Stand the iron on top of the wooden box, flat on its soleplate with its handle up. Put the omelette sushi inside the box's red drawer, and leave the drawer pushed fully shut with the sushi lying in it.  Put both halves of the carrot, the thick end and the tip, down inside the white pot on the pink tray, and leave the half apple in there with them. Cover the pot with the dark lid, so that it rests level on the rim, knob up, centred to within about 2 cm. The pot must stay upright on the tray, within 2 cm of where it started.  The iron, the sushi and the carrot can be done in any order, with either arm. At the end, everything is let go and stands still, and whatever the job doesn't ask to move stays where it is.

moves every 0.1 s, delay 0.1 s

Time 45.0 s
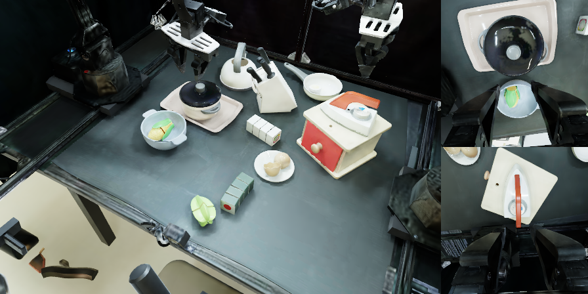C548 R577595385502600498554501584032 L481621418502600508577503437045

R509499496 L501497495499500497500
R509499496501500501500 L500498496
R507499498 L500497497
R504499499 L501497500
R502499500 L502496501
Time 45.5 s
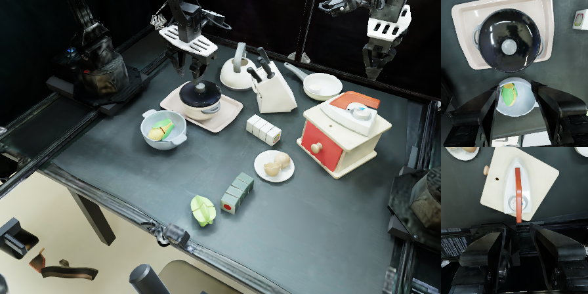C548 R580595383501600499554500584032 L481622415503600508577502436045

R502499501 L502496502
R501498501 L503495502
R502498501 L503495502
R501498501 L503496502
L502497501
L502498500
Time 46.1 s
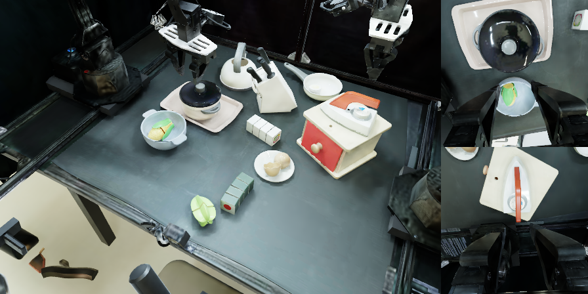C548 R580595383501600499554500584032 L481621416504600507577501436045

hold
hold
hold
hold
hold
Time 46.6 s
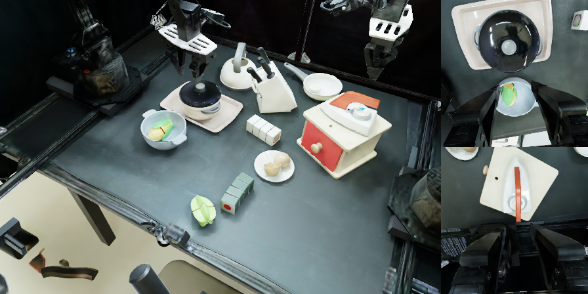C548 R580595383501600499554500584032 L481621416504600507577501436045

hold
hold
hold
hold
hold
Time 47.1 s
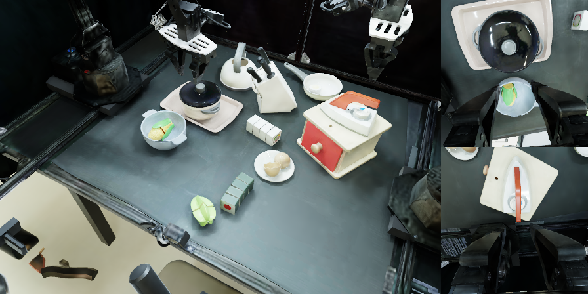C548 R580595383501600499554500584032 L481621416504600507577501436045

hold
hold
hold
hold
hold
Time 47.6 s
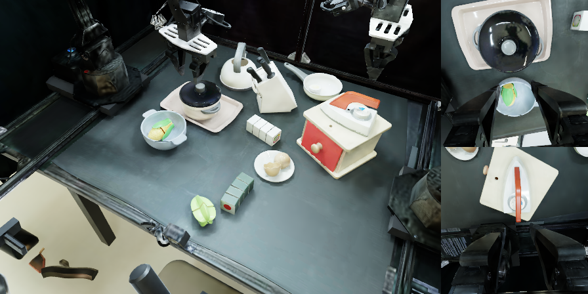C548 R580595383501600499554500584032 L481621416505600507577501436045

done
